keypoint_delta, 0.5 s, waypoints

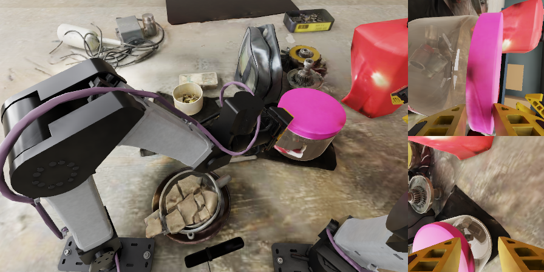R 413 350 329, 7 82 56, 48 47 -74, 33. L 186 420 353, 82 29 49, 26 -96 14, 24. Camera 548, -2 80 60, 100 2 0

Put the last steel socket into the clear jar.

R500500500498498503502502497 L494505499506480500499514496
